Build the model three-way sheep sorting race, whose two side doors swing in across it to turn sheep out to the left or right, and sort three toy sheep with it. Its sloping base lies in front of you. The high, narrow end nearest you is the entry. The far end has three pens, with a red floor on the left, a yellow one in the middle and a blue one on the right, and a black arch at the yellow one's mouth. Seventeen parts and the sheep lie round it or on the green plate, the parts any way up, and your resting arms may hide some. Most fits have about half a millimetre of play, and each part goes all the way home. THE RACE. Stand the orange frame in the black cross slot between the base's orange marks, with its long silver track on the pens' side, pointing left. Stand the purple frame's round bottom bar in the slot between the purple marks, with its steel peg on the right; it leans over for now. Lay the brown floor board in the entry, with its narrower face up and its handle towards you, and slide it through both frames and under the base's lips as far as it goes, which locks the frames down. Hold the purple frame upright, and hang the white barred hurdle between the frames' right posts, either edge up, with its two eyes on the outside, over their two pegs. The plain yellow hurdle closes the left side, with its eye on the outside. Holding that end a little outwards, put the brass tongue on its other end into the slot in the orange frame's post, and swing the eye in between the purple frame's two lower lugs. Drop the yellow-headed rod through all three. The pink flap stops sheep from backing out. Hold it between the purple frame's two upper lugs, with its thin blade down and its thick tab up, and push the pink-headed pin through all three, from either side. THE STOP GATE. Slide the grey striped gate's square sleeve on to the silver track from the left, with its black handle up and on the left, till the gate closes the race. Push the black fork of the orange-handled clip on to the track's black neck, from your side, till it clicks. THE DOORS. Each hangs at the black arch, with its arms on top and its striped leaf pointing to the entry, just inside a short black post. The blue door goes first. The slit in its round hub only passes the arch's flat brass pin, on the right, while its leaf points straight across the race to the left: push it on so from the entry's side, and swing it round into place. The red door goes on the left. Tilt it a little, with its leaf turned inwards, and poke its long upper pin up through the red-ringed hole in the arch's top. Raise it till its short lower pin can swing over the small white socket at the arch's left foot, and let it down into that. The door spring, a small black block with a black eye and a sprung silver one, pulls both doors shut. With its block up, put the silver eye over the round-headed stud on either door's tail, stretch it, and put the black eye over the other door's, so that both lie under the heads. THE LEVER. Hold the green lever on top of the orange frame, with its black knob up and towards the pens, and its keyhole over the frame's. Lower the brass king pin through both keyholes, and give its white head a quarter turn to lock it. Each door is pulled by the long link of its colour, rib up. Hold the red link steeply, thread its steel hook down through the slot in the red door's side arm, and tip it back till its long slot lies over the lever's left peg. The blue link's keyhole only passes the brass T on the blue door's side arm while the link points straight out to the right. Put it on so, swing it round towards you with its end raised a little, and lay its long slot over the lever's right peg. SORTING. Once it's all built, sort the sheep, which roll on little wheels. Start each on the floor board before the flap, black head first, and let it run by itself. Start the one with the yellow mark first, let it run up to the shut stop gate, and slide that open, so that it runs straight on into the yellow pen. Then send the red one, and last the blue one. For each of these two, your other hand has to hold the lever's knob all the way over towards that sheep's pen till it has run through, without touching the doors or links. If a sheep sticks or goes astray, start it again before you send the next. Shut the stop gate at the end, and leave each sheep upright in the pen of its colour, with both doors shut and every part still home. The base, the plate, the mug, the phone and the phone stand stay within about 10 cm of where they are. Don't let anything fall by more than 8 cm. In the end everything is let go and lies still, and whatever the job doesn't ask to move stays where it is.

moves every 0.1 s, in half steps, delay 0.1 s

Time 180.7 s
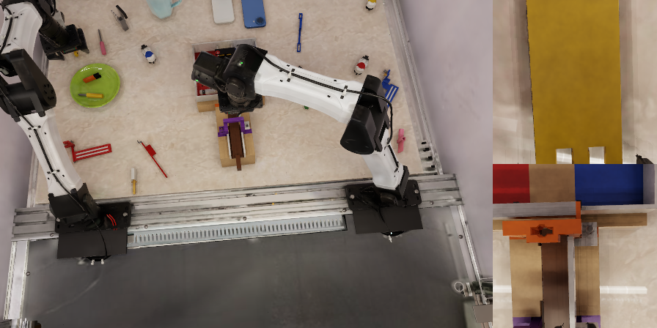C574 R495698348497597525599500511015 L366726407495599515595500532074

L497504516508502501500
L498508512
L497506514
L497504514
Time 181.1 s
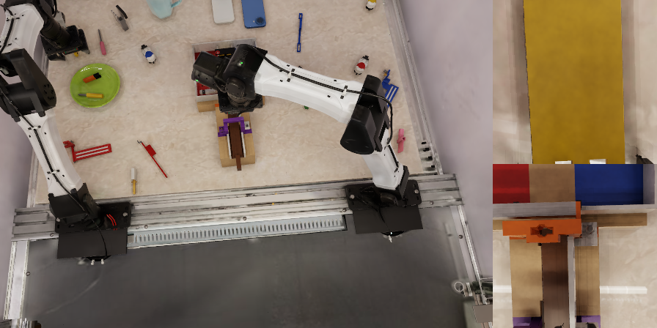C574 R495698348497597525599500511015 L366728408495599516595500532074

L498500512
L498498512
L500498510
L501498508
